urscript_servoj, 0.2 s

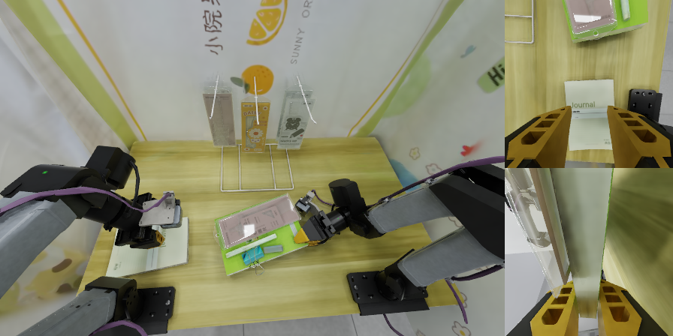R joints 25 96 15 30 -82 41, 116 -96 72, -34 94 -10, 1 -11 -99, 17. L joints -9 62 49 -74 21 77, 151 248 127, 1 -36 -93, -100 -6 1, 43. Camera -14 54 620, 56 -7 -83, -7 -100 3
servoj([0.4317, 1.6812, 0.2561, 0.5292, -1.4361, 0.7085]) # right
rq_move(209) # right
servoj([-0.1559, 1.0738, 0.8592, -1.2863, 0.3589, 1.3462]) # left
rq_move(137) # left

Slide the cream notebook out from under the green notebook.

servoj([0.4082, 1.7685, 0.2484, 0.6074, -1.3986, 0.6903]) # right
rq_move(255) # right
servoj([-0.1556, 1.0738, 0.8592, -1.2864, 0.3607, 1.3469]) # left
rq_move(139) # left
